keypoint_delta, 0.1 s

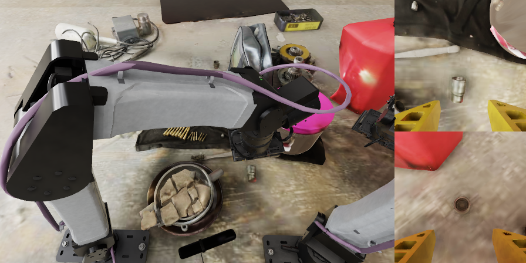R 484 492 366, 43 74 52, 76 1 -65, 53. L 124 446 277, 17 94 29, 98 -19 5, 45. Camera 548, -2 80 60, 100 2 0

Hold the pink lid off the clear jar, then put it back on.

R500500500497500503504500497 L484483533556471483556505478
